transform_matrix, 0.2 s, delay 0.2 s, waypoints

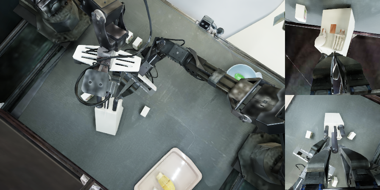R 120 -112 235, 43 14 -89, 40 -91 6, 13. L 131 -91 118, 91 -16 -39, 8 97 -22, 0. Camera 159 27 763, -12 -8 -99, -58 81 0
right matrix: 0.806 0.402 0.435 0.120 0.382 -0.914 0.137 -0.112 0.453 0.056 -0.890 0.235; gripper: 0.013
left matrix: -0.418 0.076 0.905 0.131 -0.169 0.973 -0.159 -0.091 -0.892 -0.220 -0.394 0.118; gripper: 0.000

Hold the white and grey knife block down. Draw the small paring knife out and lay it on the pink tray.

right matrix: 0.765 0.398 0.506 0.148 0.359 -0.916 0.179 -0.058 0.535 0.044 -0.844 0.231; gripper: 0.000
left matrix: -0.433 0.058 0.900 0.133 -0.154 0.978 -0.138 -0.088 -0.888 -0.198 -0.415 0.110; gripper: 0.001
